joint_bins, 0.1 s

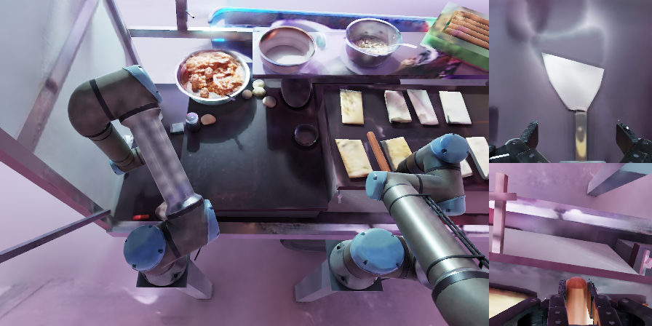R joints -96 -63 -151 -45 92 -13, 267 -460 382, 19 3 -98, -15 99 0, 24. L joints -61 -146 -114 -5 99 209, 517 494 65, 0 17 -98, 3 -98 -17, 88. Camera -175 30 1289, 49 2 -87, 2 -100 -1

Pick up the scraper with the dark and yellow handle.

128 128 128 128 128 128 0 131 128 126 129 124 131 255
